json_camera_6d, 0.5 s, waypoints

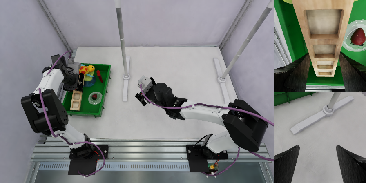R 27 -4 814, -65 -41 64, 63 -76 15, 72. L -354 -10 889, 5 17 98, 100 5 -6, 54. Camera 847, -4 -50 -87
{"right": {"position": [0.027, -0.004, 0.814], "rotation": [-0.429, -0.504, -0.750, 0.631, -0.761, 0.151], "gripper": 0.072}, "left": {"position": [-0.354, -0.010, 0.889], "rotation": [0.064, -0.984, 0.163, 0.997, 0.055, -0.062], "gripper": 0.054}}

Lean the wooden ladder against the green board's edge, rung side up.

{"right": {"position": [0.027, -0.006, 0.813], "rotation": [-0.424, -0.503, -0.754, 0.635, -0.758, 0.149], "gripper": 0.073}, "left": {"position": [-0.352, -0.005, 0.908], "rotation": [0.067, -0.990, 0.124, 0.995, 0.058, -0.075], "gripper": 0.013}}
